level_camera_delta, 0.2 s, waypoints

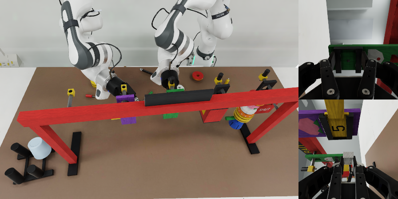R -27 609 408, 74 2 -67, 0 100 3, 22. L 102 587 389, 3 2 -100, -2 -100 -2, 52. Camera 876, 1 81 58, 100 -2 0

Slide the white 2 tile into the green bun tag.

R504476475493501500478 L500500500500500500459
